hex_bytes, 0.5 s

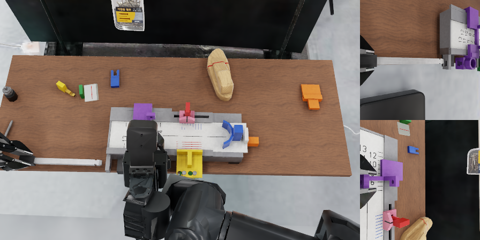R -63 754 308, 1 56 83, 100 1 -2, 19. L -339 801 283, 64 77 -2, -3 0 -100, 18. Camera 936, 0 91 42, 100 0 0

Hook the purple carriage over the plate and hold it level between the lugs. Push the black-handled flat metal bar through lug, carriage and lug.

7DC8008098017EE800FFF8378438328018027DFFFF
